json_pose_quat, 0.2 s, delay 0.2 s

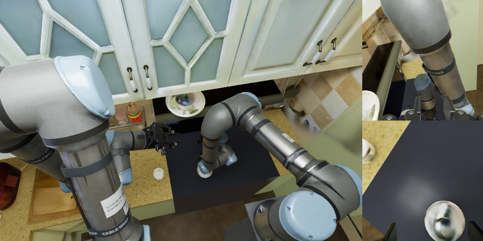R 502 -225 233, 7 27 -96, 56 -81 -18, 87. L 395 -40 781, 14 -85 -51, -97 0 -26, 32. Camera -2 26 1561, 52 -11 -85, -20 -98 0
{"right": {"position": [0.502, -0.225, 0.233], "rotation": [0.120, -0.947, -0.288, -0.075], "gripper": 0.087}, "left": {"position": [0.395, -0.040, 0.781], "rotation": [0.257, 0.570, -0.657, 0.421], "gripper": 0.032}}

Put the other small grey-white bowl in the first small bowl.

{"right": {"position": [0.457, -0.275, 0.126], "rotation": [-0.003, -0.898, -0.440, 0.002]}}
